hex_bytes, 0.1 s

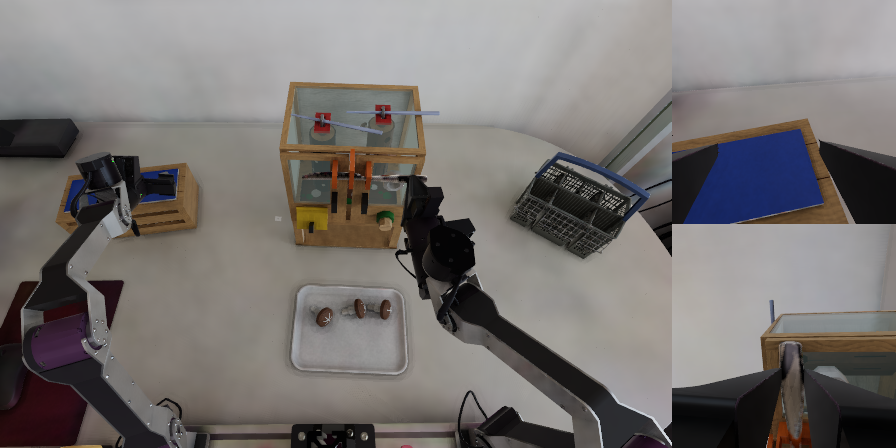R 143 516 401, -9 0 100, -4 100 0, 19. L -438 663 540, -15 53 84, 98 16 7, 87. Camera 848, 1 85 52, 100 -1 0

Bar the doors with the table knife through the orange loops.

7DC80F804800800800FFF7FC800804804802810000
